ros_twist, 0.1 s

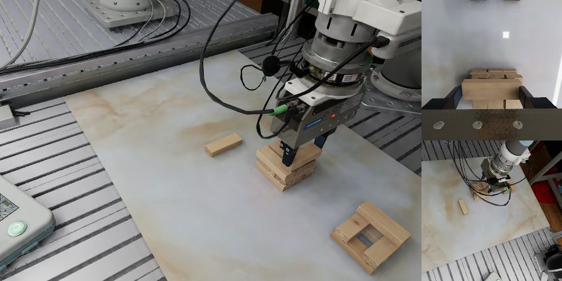R 463 75 68, 0 0 -100, 100 0 0, 74. Camera 836 300 443, -46 -59 -67, -82 57 6

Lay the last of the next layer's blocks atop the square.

twist: {linear: {x: 0.022, y: 0.121, z: 0.072}, angular: {x: 0.00, y: 0.01, z: -1.34}}
gripper: {position: 0.069}
